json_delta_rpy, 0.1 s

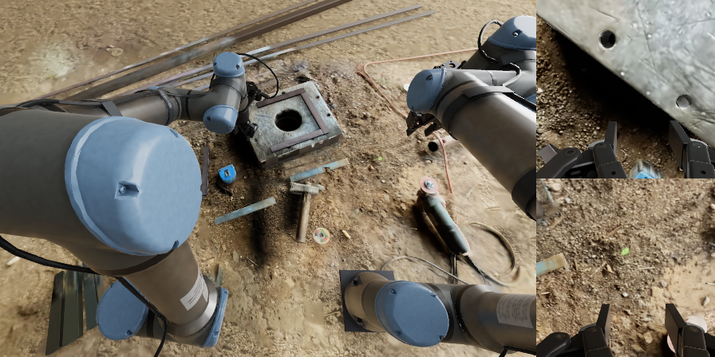R 473 -452 231, 0 0 -100, -2 -100 0, 49. L 542 105 101, 0 0 -100, -48 -88 0, 48. Camera 77 -7 820, 37 1 -93, 2 -100 -1

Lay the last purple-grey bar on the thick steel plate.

{"right": {"grip": 0.56}, "left": {"position": {"x": -18.5, "y": 33.7, "z": -6.1}, "rotation": {"roll": 0.0, "pitch": 0.0, "yaw": 7.5}, "grip": 0.55}}
